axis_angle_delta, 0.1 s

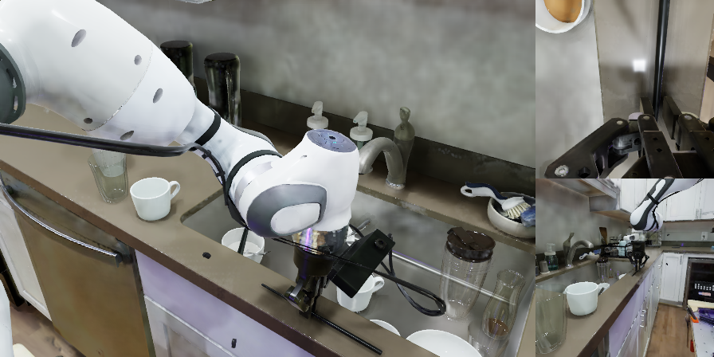R 435 -209 13, 0 5 -100, -100 2 0, 17. Camera -41 -471 623, 68 50 -53, 60 -80 0

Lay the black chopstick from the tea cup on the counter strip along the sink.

position: -0.1 0.1 0.3; gripper: 2.2
